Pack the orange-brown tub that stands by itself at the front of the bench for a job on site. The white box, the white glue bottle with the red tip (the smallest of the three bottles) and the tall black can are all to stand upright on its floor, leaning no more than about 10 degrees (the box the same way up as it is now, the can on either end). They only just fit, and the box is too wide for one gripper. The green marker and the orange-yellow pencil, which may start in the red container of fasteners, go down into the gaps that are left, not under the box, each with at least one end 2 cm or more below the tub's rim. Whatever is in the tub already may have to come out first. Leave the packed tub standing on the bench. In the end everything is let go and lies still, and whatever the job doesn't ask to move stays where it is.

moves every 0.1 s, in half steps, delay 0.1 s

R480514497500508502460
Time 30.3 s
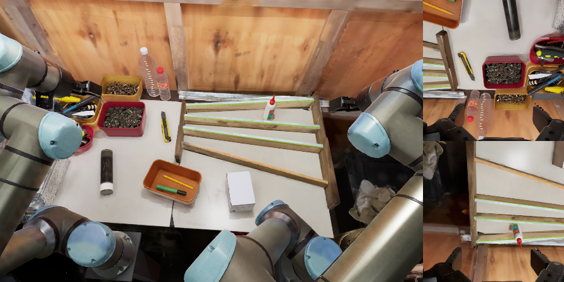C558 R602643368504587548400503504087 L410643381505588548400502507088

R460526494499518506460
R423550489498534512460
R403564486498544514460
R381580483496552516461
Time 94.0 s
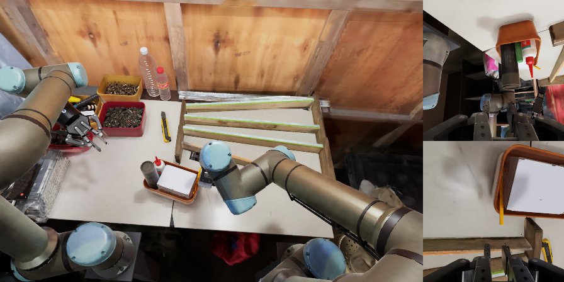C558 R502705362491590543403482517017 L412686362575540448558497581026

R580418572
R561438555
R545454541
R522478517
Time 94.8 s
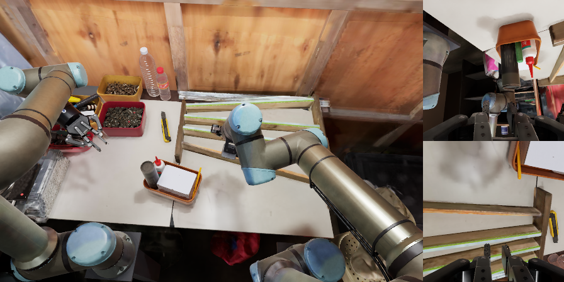C558 R517690375491590543403482517017 L412686362575540448558497581026

hold
hold
hold
hold
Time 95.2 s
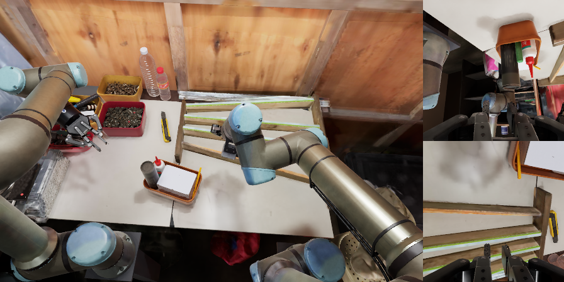C558 R517690375491590543403482517017 L412686362575540448558497581026

hold
hold
hold
hold
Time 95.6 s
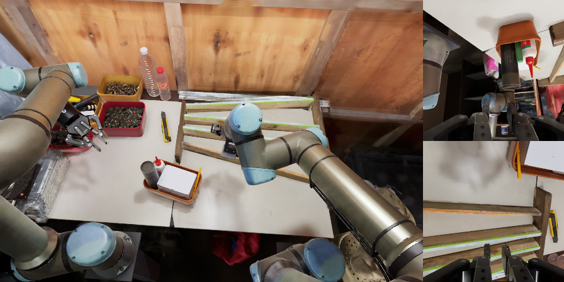C558 R517690375491590543403482517017 L412686362575540448558497581026

hold
hold
hold
hold
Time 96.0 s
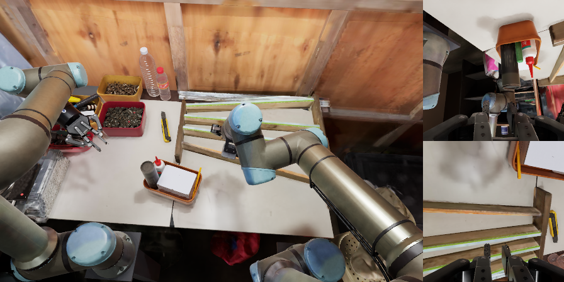C558 R517690375491590543403482517017 L412686362575540448558497581026

done
